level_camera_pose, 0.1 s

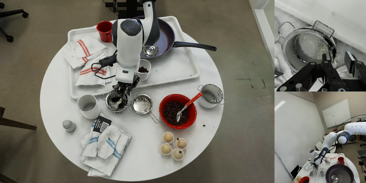R -47 733 363, -10 97 -22, 80 21 56, 28. Camera 769, 1 89 46, 100 -1 0
R488683341490597478580521556028

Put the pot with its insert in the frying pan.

R487684339490597477579522557029
